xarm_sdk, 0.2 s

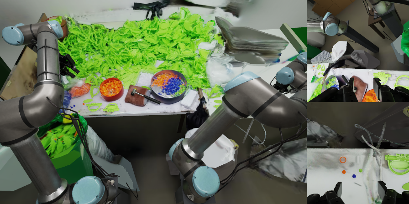R 472 -800 128, 0 0 -100, 0 100 0, 70. L 571 364 331, -36 -65 -67, -12 74 -66, 40. Camera -99 -35 1037, 54 -2 -84, -7 -100 -2
right.set_servo_cartesian([472.2, -799.7, 127.7, 179.8, 0.1, 180.0])
right.set_gripper_position(681)
left.set_servo_cartesian([571.1, 363.8, 331.0, -135.1, -20.1, 170.4])
left.set_gripper_position(388)

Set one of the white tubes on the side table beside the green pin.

right.set_servo_cartesian([473.7, -799.7, 130.7, 179.9, 0.2, 180.0])
right.set_gripper_position(677)
left.set_servo_cartesian([571.0, 363.8, 331.0, -135.2, -20.1, 170.4])
left.set_gripper_position(381)
